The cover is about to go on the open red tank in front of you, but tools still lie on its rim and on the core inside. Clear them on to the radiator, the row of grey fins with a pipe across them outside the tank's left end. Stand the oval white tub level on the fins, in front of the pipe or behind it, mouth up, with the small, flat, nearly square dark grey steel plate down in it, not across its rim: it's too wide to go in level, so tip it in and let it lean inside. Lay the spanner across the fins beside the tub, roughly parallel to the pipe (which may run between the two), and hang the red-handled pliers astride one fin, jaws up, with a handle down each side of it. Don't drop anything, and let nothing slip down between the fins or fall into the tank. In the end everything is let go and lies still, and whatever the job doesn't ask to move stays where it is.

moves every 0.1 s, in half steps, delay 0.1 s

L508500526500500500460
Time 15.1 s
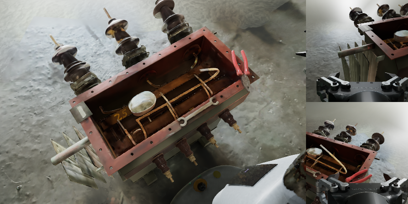C565 R614650368429557540549501587104e699621254 L437686241481558579598503521104e519652127

L512498552500500500460
L530496596501502498460e441478504
L536496621501502498460e417470510
L548506628501498484465
L546502627506492471478
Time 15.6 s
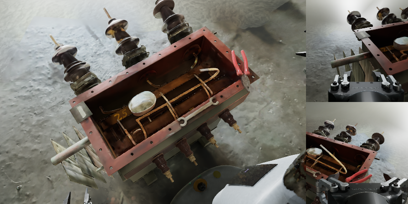C565 R614650368429557540549501587104e699621254 L442686265481558579597497525037e504649131

L545498629509488466491e376474545
L545506624508486460500e373460558
L548512624505488454500
L546514620502488452500
L541514620483490466500
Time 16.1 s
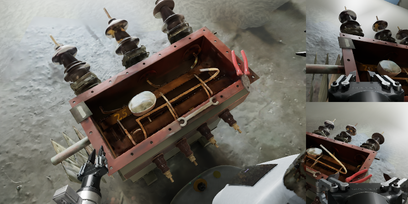C565 R614650368429557540549501587104e699621254 L453686298493557582584458536028e472640151

L543516616464498478500
L549510622460506501500
L542510622460508520500
L559522602462508524500
L565532585465506526500
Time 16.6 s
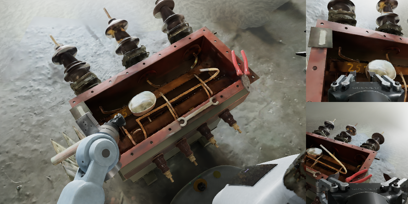C565 R614650368429557540549501587104e699621254 L467692326493582556584475548028e445625193

L545558549474506519500
L519576523483504513500
L496572507490498505500
L498550511
L495524509e496522510
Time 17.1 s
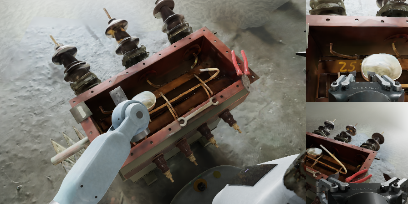C565 R614650368429557540549501587104e699621254 L473706334485588545587490548028e443619221

L499510502e498516503
hold
hold
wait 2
L497510505
L498520511
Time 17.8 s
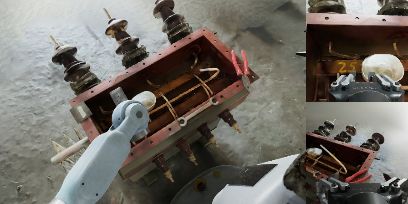C565 R614650368429557540549501587104e699621254 L472708334485588545587490548028e443622223

L501530514
L502534515
L499530513
L498524511
L497518508
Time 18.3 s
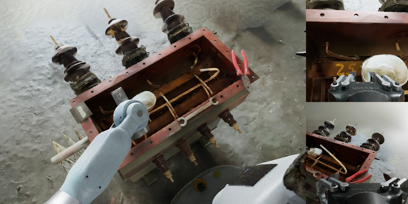C565 R614650368429557540549501587104e699621254 L472714338485588545587490548028e443624226

L500514504
L501508503
Le500512504
Le499510502
hold
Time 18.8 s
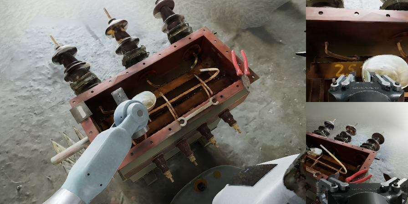C565 R614650368429557540549501587104e699621254 L472716338485588545587490548028e443626227

hold
L499498502500500500472
L499498502500500500472
L500500500500500500483
hold
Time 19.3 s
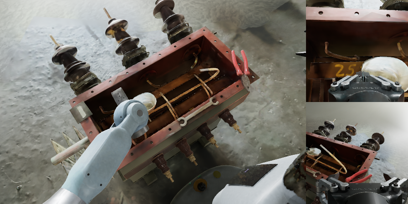C565 R614650368429557540549501587104e699621254 L472716339485588545587490548003e443626227

hold
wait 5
L500484500
L501468498
L500434500
L501412498504500500498
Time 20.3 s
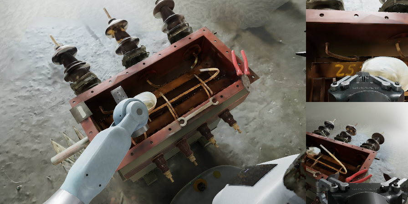C565 R614650368429557540549501587104e699621254 L472711337486589544587490549002e443624224

L481386500513500501498
L463378496518502502498
L420406496521502501498
L391438494523502500498
L368472475524498499498
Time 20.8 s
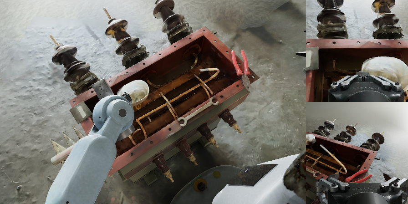C565 R614650368429557540549501587104e699621254 L458686337486581558588483544002e444621207

L369484464525500497498
L373498450525500497498
L374498446524498499498
L376504438507496500498e521510435
L377506436492494502498
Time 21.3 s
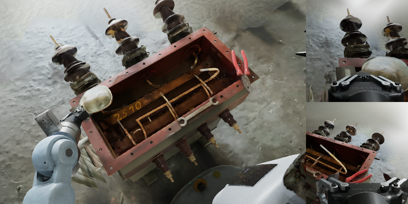C565 R614650368429557540549501587104e699621254 L427685325488568572588474539002e447626184

L376502435483494504498
L377504429477492502498
L373512410472492504498e525338536
L357512388470492507498e531348541
L359534385471490508498e524400538
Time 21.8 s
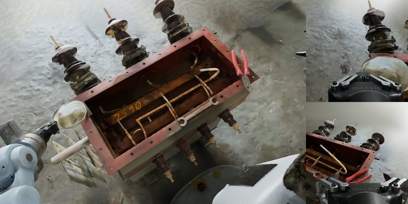C565 R614650368429557540549501587104e699621254 L404689310488580559588482543002e449612185

L385554405477488507498
L451578453486494501498
L483580482490498501498
L498562496e497480543
L499542497e503472542
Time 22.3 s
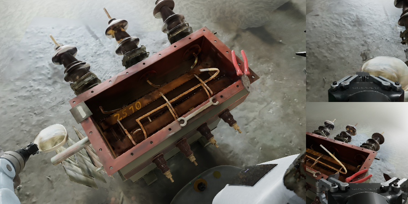C565 R614650368429557540549501587104e699621254 L390704298482585549587490549002e450602193

L494520494
L497510493
hold
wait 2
L496504502502498504498
L494508506505494508498
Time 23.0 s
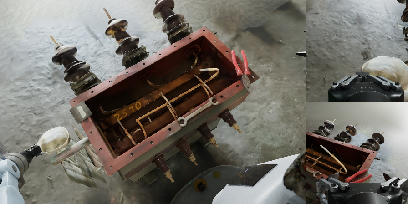C565 R614650368429557540549501587104e699621254 L389706298480585548586492550002e451599198

L501518503504496505498
L503520502e503488518
L500522500e502484527
L498524496
L499520494
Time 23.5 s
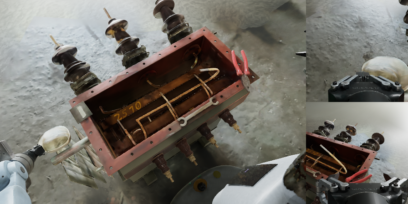C565 R614650368429557540549501587104e699621254 L389711299478584550586493551002e451599200

L499516497
L500510500e502492515
L500508500e502490515
L498504499
hold
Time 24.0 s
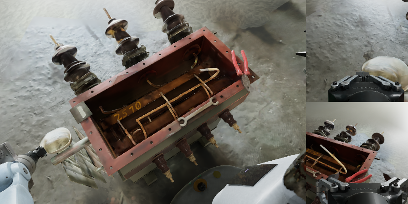C565 R614650368429557540549501587104e699621254 L389714298478584550586493551002e450598202

hold
hold
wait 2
L500502500500498500540
L500502500500498500540
L501502498500500500540
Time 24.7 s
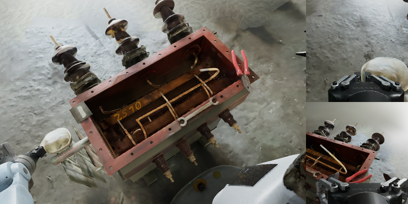C565 R614650368429557540549501587104e699621254 L388714298477584550585493552029e450598202

L501500498500500500540
L501500498500500500540
L500500500500500500535
L500500500500500500519
L500500500500500500508
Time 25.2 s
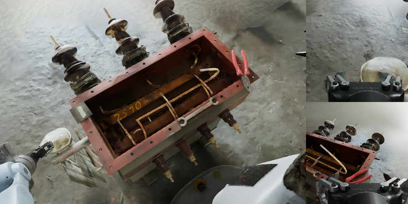C565 R614650368429557540549501587104e699621254 L389714298477584550585493551087e450598202

hold
hold
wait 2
L503490492
L506478487
L516458486497508501500
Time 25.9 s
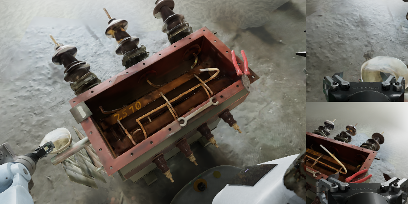C565 R614650368429557540549501587104e699621254 L389712297477584550585493551088e452596202

L526446488493516503500
L540442515488532504500e527444528
L555448541482546506500e528436573
L549456549476552509500
L544466546474554508500
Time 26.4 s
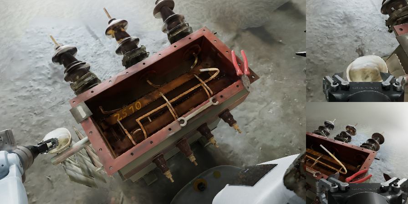C565 R614650368429557540549501587104e699621254 L401700302489589543598501521088e457586210

L543472552477556507500
L540472553477556507500
L540474553476556509500e533486610
L538474556478556510500e535492606
L537476554476556509500
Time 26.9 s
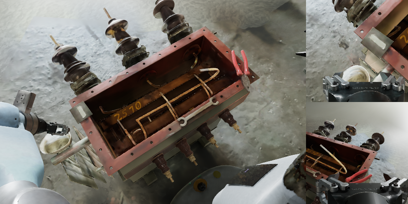C565 R614650368429557540549501587104e699621254 L413693315502597524595506468088e464582235

L541478556477556507500
L547478564477558507500
L550478568477556507500
L547496564481546507500
L541514558487536506500e515538556
